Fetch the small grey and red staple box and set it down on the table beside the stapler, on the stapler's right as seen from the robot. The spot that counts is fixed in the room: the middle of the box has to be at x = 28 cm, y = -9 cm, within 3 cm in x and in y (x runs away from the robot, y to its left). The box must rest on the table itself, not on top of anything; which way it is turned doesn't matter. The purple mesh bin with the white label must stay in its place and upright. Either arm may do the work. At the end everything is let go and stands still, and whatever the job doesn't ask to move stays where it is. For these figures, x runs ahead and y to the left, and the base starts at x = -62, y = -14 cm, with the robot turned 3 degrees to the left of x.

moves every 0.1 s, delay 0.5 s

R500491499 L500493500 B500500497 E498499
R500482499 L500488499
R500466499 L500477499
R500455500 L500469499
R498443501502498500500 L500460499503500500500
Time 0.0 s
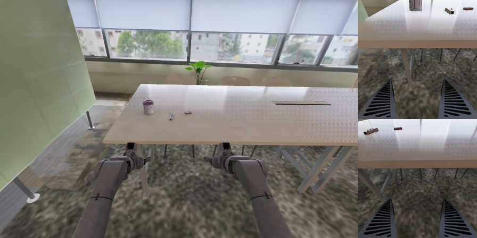C530 R554663414496565576600502503118e548602268 L441664412498565576600500503119e435603266 E500530

R495437502502495500500 L500456499505500500500
R475446509503492500500 L499456496508501500500
R460456517504490499500 L499457495510501500500
R446473522504489500500 L496458491510501500500
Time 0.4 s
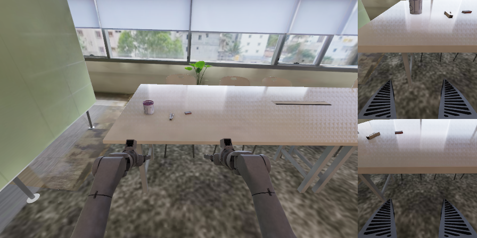C530 R554654413496566575600503503118e548602269 L441657412498565576600500503119e435603266 E500530

R444484525504489500500 L494457489511501500500
R448491522504490500500 L491463488510501500500
R455491520504492500500 L492471487508501500500
R467494515502494500500 L493480489506501500500
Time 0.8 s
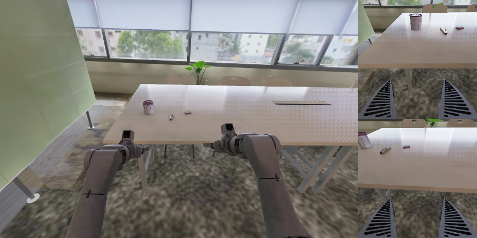C530 R547633415491564576599502511118e550600275 L441640412498558581600500503119e434603264 E500530

R477495511501496500500 L496486492504501500500
R488496506 L498494495
R494497502 L501497498
R498499500
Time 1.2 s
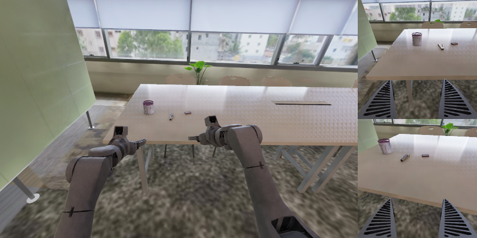C530 R527628423480560578597500525118e548598281 L438624408498547588600500502119e432604254 E500530

hold
R498499500
R498499500
hold
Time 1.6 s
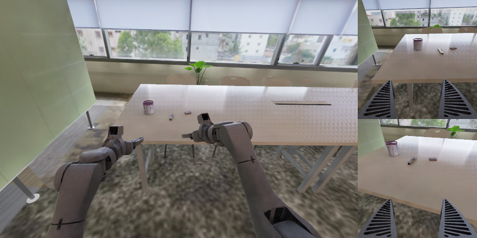C530 R519626426477559577596500529118e547596285 L436619405498543590600501501119e431604249 E500530

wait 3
B505500500
B510500500
B515500500
B519500500
B522500500
B522500500
B523500500
B523500500
B523500500
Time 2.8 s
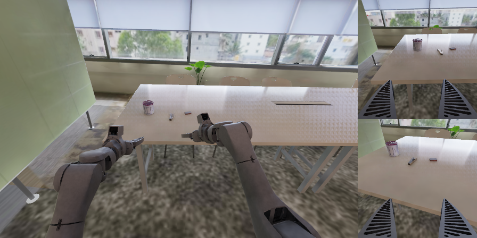C530 R519626426477559577596500529118e547596285 L436619405499542591600500501119e431604249 E500530

B523500500
B523500500
B523500500
B522500500
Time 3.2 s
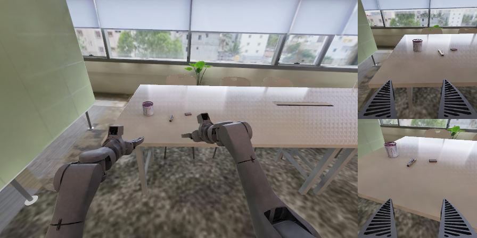C530 R519626426477559577596500529118e547596285 L436619405499542591600500501119e431604249 E500530

B522500500
B522500500
B522500500
B523500500
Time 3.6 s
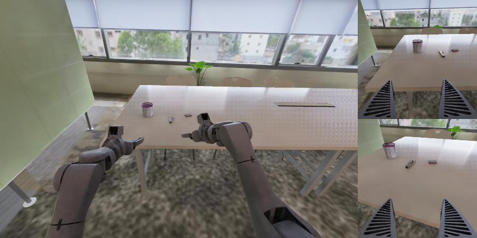C530 R519626426477559577596500529118e547596284 L436619405499542591600500501119e431604249 E500530

B523500500
B523500500
B523500500
B523500500
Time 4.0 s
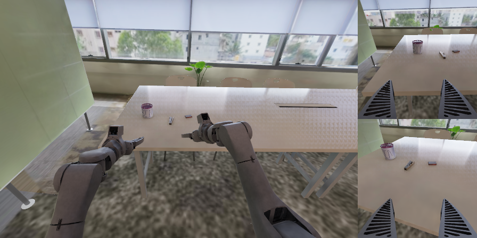C530 R519626426477559577596500529118e547596285 L436619405499542591600500501119e431604249 E500530

B523500500
B523500500
B523500500
B523500500
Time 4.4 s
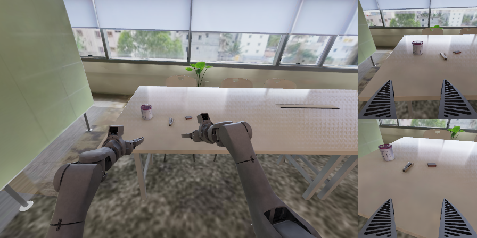C530 R519626426477559577596500529118e547596285 L436619405499542591600500501119e431604249 E500530

B522500500
B522500500
B522500500
B522500500
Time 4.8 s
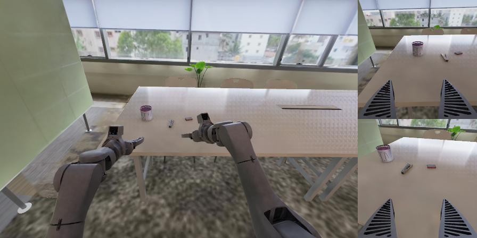C530 R519626426477559577596500529118e547596284 L436619405499542591600500501119e431604249 E500530

B523500500
B523500500
B523500500
B523500500
